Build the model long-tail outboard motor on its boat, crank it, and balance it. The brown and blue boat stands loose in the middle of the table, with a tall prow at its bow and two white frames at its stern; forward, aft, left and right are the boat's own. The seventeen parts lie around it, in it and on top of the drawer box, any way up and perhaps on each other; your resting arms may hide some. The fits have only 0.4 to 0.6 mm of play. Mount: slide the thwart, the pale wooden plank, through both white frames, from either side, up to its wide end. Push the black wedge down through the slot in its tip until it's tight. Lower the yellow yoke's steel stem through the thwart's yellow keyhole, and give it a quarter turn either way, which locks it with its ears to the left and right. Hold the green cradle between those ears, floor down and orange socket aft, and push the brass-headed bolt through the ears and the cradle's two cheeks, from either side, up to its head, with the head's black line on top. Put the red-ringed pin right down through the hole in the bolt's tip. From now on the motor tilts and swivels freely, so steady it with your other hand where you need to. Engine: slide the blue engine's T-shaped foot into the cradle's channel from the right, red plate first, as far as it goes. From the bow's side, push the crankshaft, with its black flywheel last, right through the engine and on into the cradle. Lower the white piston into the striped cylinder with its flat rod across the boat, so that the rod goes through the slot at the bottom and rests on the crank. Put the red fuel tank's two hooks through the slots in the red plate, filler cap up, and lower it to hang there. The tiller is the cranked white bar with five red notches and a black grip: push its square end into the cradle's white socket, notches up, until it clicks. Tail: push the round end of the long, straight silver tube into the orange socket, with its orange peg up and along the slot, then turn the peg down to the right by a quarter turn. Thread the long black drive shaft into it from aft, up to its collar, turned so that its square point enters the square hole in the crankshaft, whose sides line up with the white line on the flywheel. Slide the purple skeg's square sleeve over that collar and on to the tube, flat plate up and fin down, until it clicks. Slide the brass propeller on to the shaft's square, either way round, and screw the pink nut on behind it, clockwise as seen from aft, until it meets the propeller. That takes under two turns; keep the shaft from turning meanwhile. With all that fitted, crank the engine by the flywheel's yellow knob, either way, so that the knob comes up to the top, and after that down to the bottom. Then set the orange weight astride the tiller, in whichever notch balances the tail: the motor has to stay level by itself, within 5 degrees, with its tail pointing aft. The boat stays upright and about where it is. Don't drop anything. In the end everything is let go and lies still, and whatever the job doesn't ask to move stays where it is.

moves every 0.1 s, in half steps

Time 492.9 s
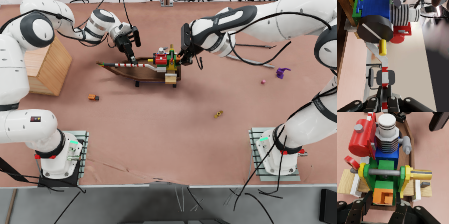C568 R510718411443582502501499600043e609595342 L458711399548498412500400503012e371643384

R498490500
R500494496
R502496496
R502498494
R502498494
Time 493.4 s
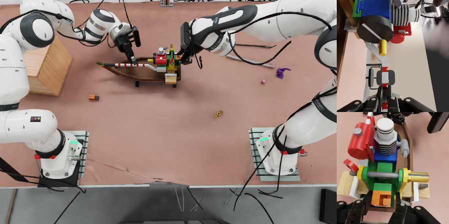C568 R509717411443582502501499600043e609595341 L458711399548498412500400503012e371643384

R502500494
R502500494
R504500494
R504502496
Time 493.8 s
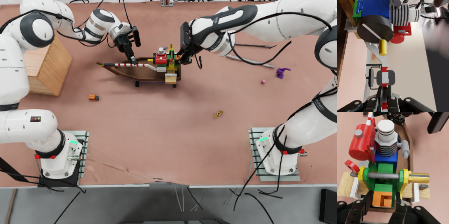C568 R509717411443582502502499600043e609594341 L458711399549498413500400503012e371643384

R504502496
R504502498
R504502498
L498500496
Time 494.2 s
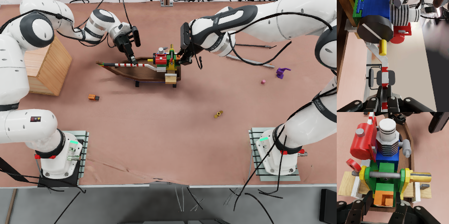C568 R509717410443582502502499600043e609594341 L458711399549498413500400503012e371643384

L498500496
L498500496
hold
hold
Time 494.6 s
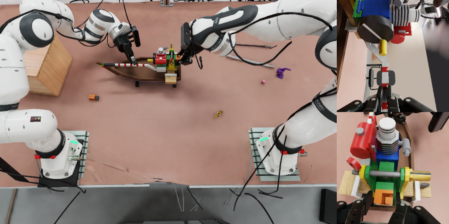C568 R510717410443582501502499600043e609594341 L458711399549498413501400503012e371642383

hold
hold
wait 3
R506490500
R512482500
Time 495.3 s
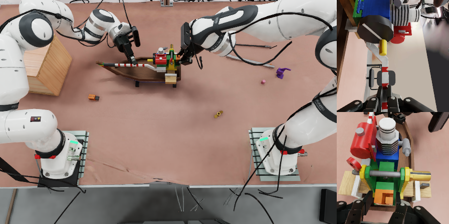C568 R510717410443582501502499600043e609594340 L458711399549498413501400502012e371642383

R524466501
R534450499
R544438498
R550428496
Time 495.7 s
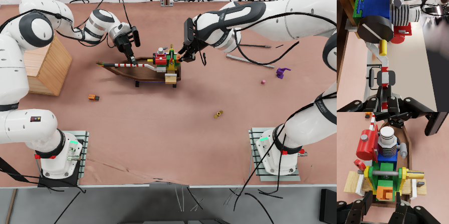C568 R513710411442581501502500600043e612592336 L458711399549498413501400502012e371642383

R550444504492512492500
R550462510483524485500
R545480518477532479500
R539492523473536477500
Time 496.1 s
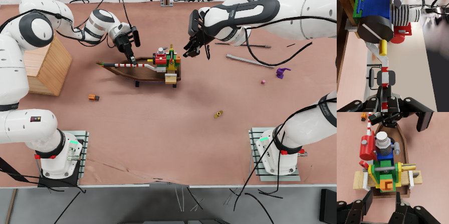C568 R519702411446584501515508599043e616589329 L458711399549498413501400502012e371642383

R537496529473538477500
R533494533475538477500
R533492537475540477500
R533492539477540477500
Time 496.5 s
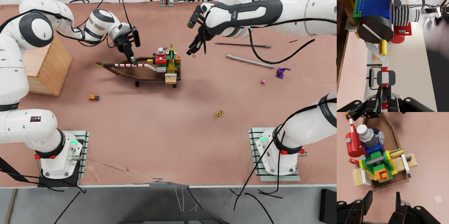C568 R524701412455589499534519592043e617589329 L458711399549498413501400502012e371642383

R533494541479542477500
R533496541479542477500
R535500543481542477500
R535502543481542477500
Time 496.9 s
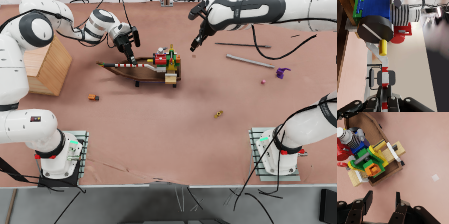C568 R530699415465593496559525577043e617589330 L458712399549498413501400502012e371642383

R536506545483542475500
R534510547483542475500
R534514549485544473500
R534518551485544473500
